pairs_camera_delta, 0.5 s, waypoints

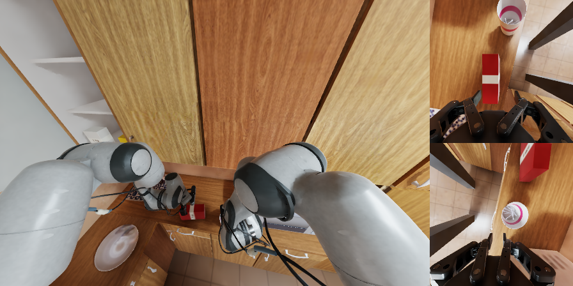R 130 521 773, 3 74 67, -4 -67 74, 31. L -200 466 863, 12 81 57, 5 57 -82, 85. Camera 1068, -2 -82 -57

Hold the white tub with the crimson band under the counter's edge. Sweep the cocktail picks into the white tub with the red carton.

R: position x=+13 y=-11 z=-18 rotation rx=-0.1 ry=-0.3 rz=+0.0 grip=-1 | L: position x=-8 y=-6 z=-22 rotation rx=+0.1 ry=+0.3 rz=-0.1 grip=-1
